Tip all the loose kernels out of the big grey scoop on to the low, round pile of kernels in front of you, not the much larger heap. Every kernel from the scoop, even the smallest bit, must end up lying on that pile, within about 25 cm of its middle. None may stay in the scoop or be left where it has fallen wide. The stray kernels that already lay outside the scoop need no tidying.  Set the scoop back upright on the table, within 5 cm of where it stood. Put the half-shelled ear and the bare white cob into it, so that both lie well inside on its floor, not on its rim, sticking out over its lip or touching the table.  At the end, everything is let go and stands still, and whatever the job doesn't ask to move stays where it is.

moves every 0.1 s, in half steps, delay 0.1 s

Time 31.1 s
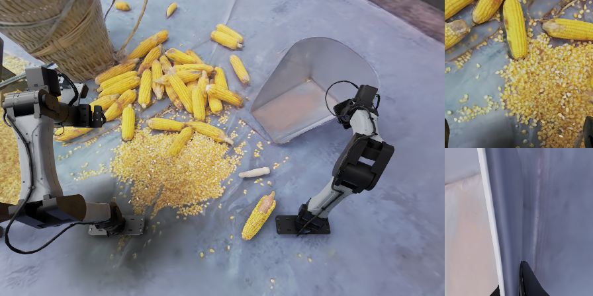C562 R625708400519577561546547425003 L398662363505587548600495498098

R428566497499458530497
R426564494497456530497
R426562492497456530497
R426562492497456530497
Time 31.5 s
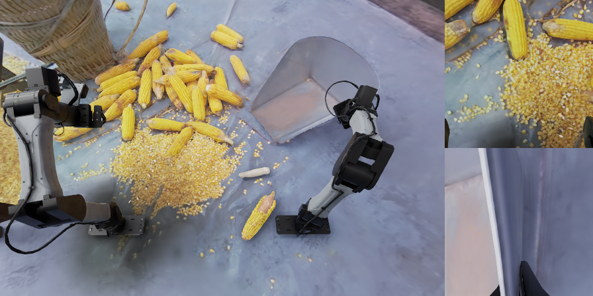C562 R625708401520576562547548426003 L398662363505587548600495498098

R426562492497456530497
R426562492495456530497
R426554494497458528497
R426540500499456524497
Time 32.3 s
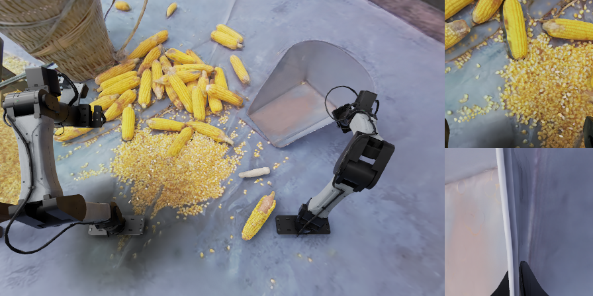C562 R624714399514578561549548427003 L398662363505587548600495498098

R444510507503476522498
R450508506503482522498
R458508506503486520498
R462504506505490518498
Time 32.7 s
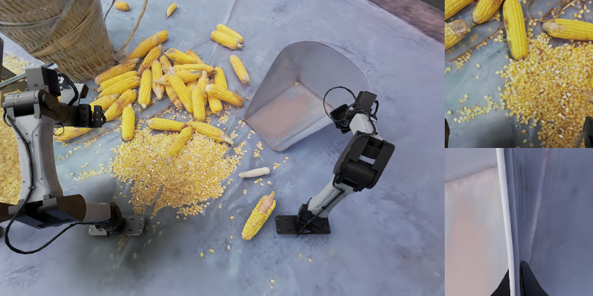C562 R622715399507578562553549431003 L398662363505587548600495498098

R468502506505492516498
R474498507505494514498
R480496507505496512498
R482496507504498510498
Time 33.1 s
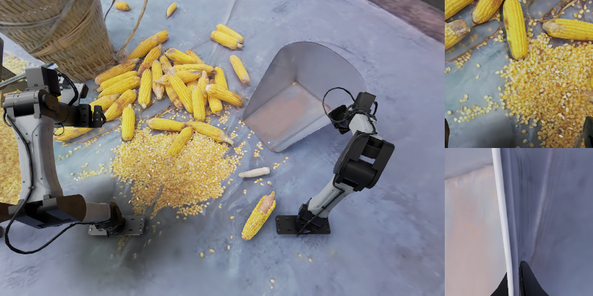C562 R620715399503578562554551433003 L398662363505587548600495498098

R484496507502498508498
R486496505502498508498
R488496505502498508498
R490498504502500506498
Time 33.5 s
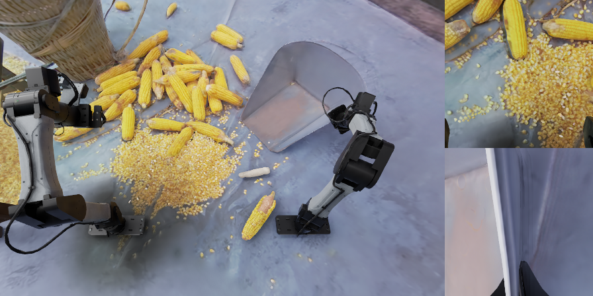C562 R619715399501578563554552434003 L398662363505587548600495498098

R494496504
R498498502
hold
hold
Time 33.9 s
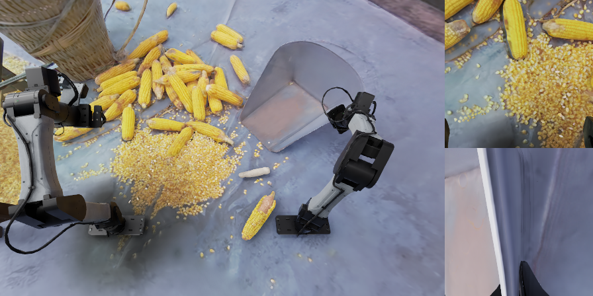C562 R617715400499578563554553435003 L398662363505587548600495498098

hold
hold
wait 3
R504498500
hold
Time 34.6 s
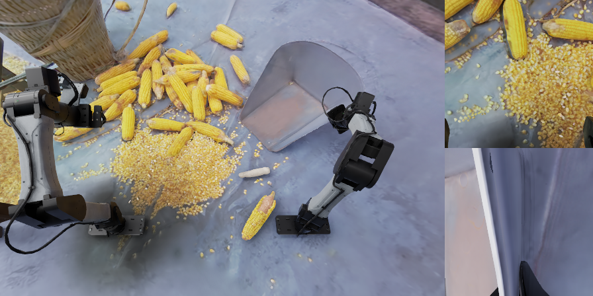C562 R617715400499578563553554434003 L398662363505587548600495498098

L503512488496502500495
L509524476490502500495
L516546457484504501486
L521554441480506503488
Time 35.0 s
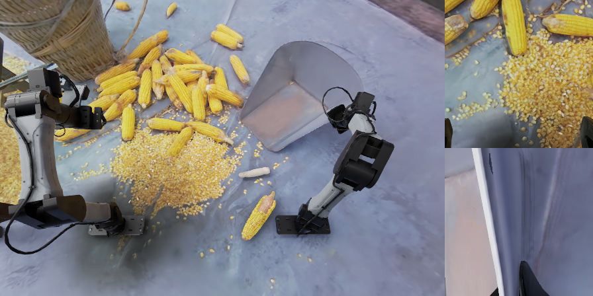C562 R617715400499578563553554434003 L398665362506589545600495498091

L519548443482506505494
L517548441482506505486
L517556439480506505486
L519562433476506505493
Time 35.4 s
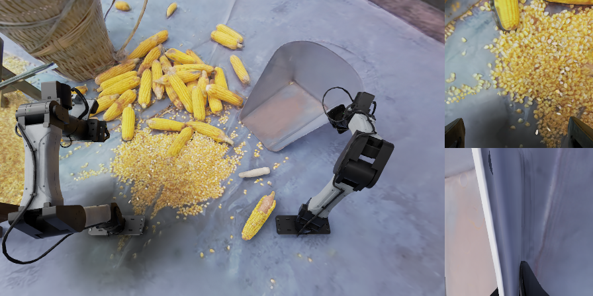C562 R617715400499578563552554434003 L402673353507593535600494494072

L512544451484504505500
L512544451484504505486
L513550445482504505487
L517560435478506505494
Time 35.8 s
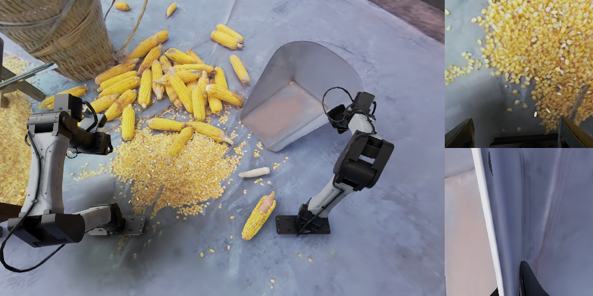C562 R617715400499578563552554434003 L405682345507597525599495491059

L512544451482502505500
L512544451482502505486
L513552445480504505486
L515562435478504505493
